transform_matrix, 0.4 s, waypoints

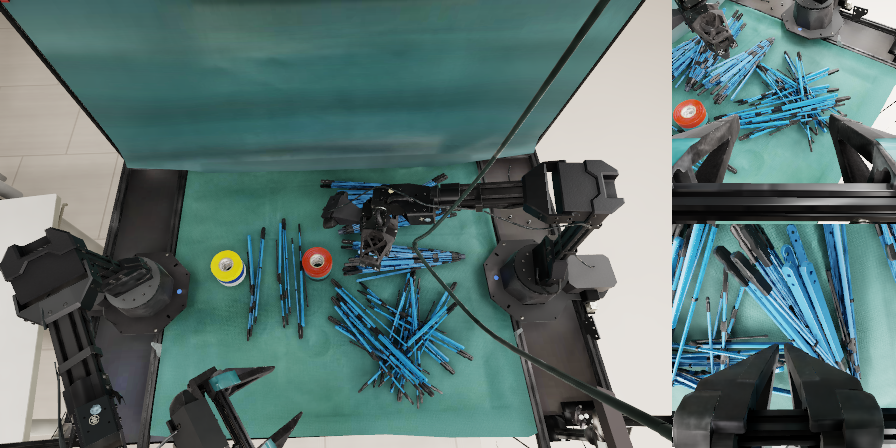R 44 -96 137, -11 -8 -99, 92 -39 -7, 0. L -258 96 365, 49 -76 -43, -84 -54 1, 70. Camera -287 19 980, 43 -2 -90, -4 -100 0
right matrix: 0.382 0.918 -0.106 0.044 0.917 -0.390 -0.076 -0.096 -0.111 -0.068 -0.991 0.137; gripper: 0.000
left matrix: 0.245 -0.839 0.486 -0.258 -0.359 -0.544 -0.758 0.096 0.901 0.012 -0.434 0.365; gripper: 0.070

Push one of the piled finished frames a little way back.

right matrix: 0.201 0.979 -0.037 0.047 0.970 -0.204 -0.132 -0.143 -0.137 -0.009 -0.990 0.135
left matrix: 0.246 -0.838 0.487 -0.258 -0.359 -0.546 -0.757 0.096 0.900 0.011 -0.435 0.365
